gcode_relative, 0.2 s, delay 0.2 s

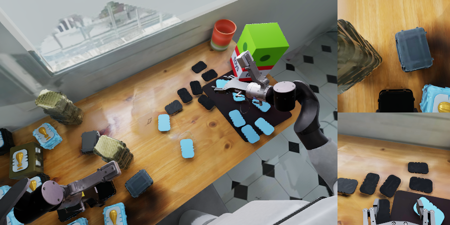R 465 -331 126, 79 22 -57, 25 -97 -2, 71. L 321 271 62, 1 -26 -97, -100 -2 -1, 62. Camera 181 80 772, 37 -21 -90, -48 -88 1

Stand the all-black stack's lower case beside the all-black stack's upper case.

T2 G91 G1 X0.5 Y-0.6 Z1.4 A0.0 B0.2 C0.1 S70.6
